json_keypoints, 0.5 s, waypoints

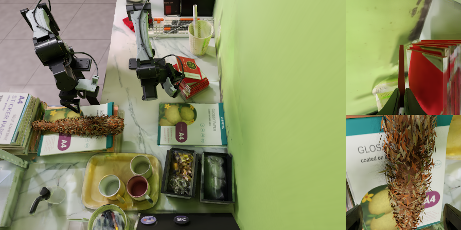R 371 -16 222, 26 9 -96, 97 0 26, 79. L 206 390 169, -30 85 -43, 17 -40 -90, 7. Camera 828 345 1014, -45 0 -89, 0 100 0
{"right": {"points": [340.4, -27.5, 337.1, 323.8, -16.5, 208.9, 419.1, -16.2, 234.6]}, "left": {"points": [241.8, 287.9, 221.2, 208.3, 384.7, 157.3, 203.9, 395.4, 181.5]}}

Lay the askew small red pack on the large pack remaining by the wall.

{"right": {"points": [339.3, -28.0, 335.0, 319.1, -14.5, 207.5, 415.3, -13.9, 230.8]}, "left": {"points": [289.3, 264.7, 208.3, 296.2, 368.0, 147.0, 298.5, 376.6, 164.9]}}
